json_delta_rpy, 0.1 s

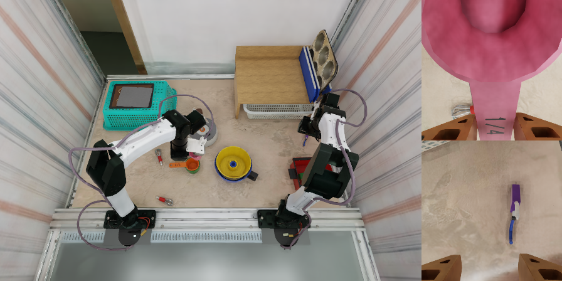R 341 -431 112, 34 -7 -94, -33 -94 -5, 37. L 234 108 120, 6 13 -99, -100 -6 -6, 23. Camera -168 -28 960, 48 1 -88, 0 -100 -1

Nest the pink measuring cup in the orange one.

{"right": {"position": {"x": 0.9, "y": -1.8, "z": -0.7}, "rotation": {"roll": -0.3, "pitch": 0.0, "yaw": -0.3}, "grip": 0.38}, "left": {"position": {"x": -1.2, "y": 1.1, "z": -3.5}, "rotation": {"roll": 0.7, "pitch": 0.4, "yaw": 0.2}, "grip": 0.00}}
